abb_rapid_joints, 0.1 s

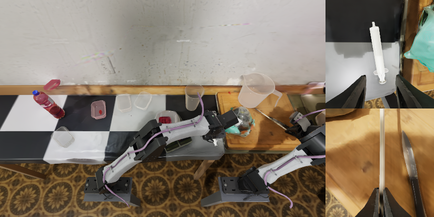R joints -62 111 80 -67 -34 -109, 233 -553 99, 43 37 -82, 69 -73 4, 4. L joints -68 138 122 -53 -8 -70, 232 -193 78, 26 -26 -93, 3 -96 28, 36. Camera -120 44 883, 53 2 -85, 0 -100 -2
T_ROB_R: MoveAbsJ [-62.0,110.9,79.6,-67.1,-33.8,-108.8], vmax, fine, tool0;
T_ROB_R: g_MoveTo 4.3;
T_ROB_L: MoveAbsJ [-67.8,138.4,122.1,-53.1,-8.5,-70.3], vmax, fine, tool0;
T_ROB_L: g_MoveTo 36.1;

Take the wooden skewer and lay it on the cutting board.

T_ROB_R: MoveAbsJ [-60.9,113.7,75.2,-60.1,-33.7,-106.3], vmax, fine, tool0;
T_ROB_R: g_MoveTo 0.0;
T_ROB_L: MoveAbsJ [-68.8,144.6,127.6,-55.0,-12.3,-78.8], vmax, fine, tool0;
T_ROB_L: g_MoveTo 36.4;
